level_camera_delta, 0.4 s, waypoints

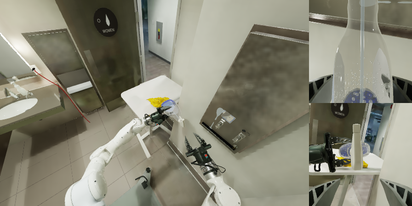R 225 614 299, -27 5 96, 94 -21 28, 56. L 132 625 527, 91 -31 28, 34 94 -7, 56. Camera 780, 0 72 69, 100 -1 0

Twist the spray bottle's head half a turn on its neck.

R497494505498497500499 L510495497508502503459
